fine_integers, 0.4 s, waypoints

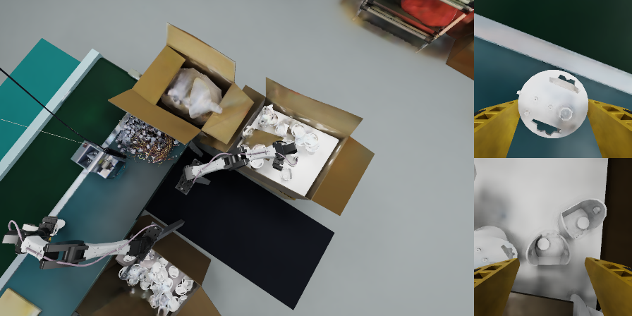R -431 -618 -54, -37 -4 -93, -12 99 1, 93. L 481 430 71, 36 12 -92, 35 -94 1, 88. Camera -286 -298 1267, 9 -13 -99, -85 -53 0
-43075,-61791,-5363,1713,-27531,261,9306,48123,42998,7129,-29783,-5381,-5977,8764

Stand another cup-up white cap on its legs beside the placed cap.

-42953,-61931,-6104,1727,-27541,329,9396,48118,42996,7085,-29782,-5390,-5977,8140
